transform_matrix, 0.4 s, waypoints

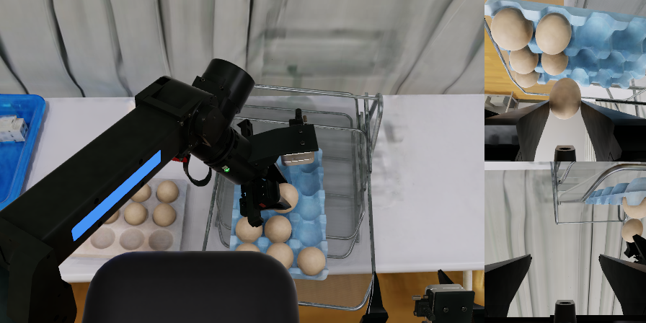R 250 -247 243, 99 2 -12, -2 100 1, 86. L 384 -89 249, 0 -64 -77, 100 3 -3, 39. Camera -7 -5 856, 59 -4 -80, -3 -100 3
right matrix: -0.119 -0.022 0.993 0.250 0.010 1.000 0.023 -0.247 -0.993 0.012 -0.118 0.243; gripper: 0.086
left matrix: -0.041 0.999 -0.005 0.384 0.768 0.029 -0.639 -0.089 -0.639 -0.030 -0.769 0.249; gripper: 0.039

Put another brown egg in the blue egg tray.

right matrix: -0.118 -0.022 0.993 0.250 0.010 1.000 0.023 -0.247 -0.993 0.013 -0.118 0.243
left matrix: -0.015 1.000 -0.003 0.359 0.775 0.009 -0.632 -0.133 -0.631 -0.012 -0.775 0.231; gripper: 0.032
